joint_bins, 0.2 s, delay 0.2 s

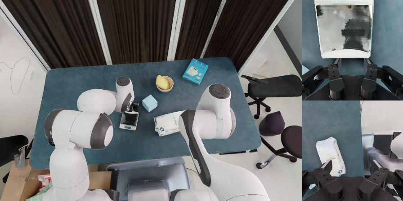R joints 0 -41 -1 -153 -1 111 45, 327 -255 303, -1 -1 -100, -100 0 1, 85. L joints -10 29 -4 -122 3 151 128, 550 105 19, 0 -1 -100, 16 99 -1, 50. Camera 9 -22 1179, 46 -1 -89, 0 -100 1

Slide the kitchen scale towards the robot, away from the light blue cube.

128 128 128 128 128 128 128 255 126 122 127 118 129 133 124 150
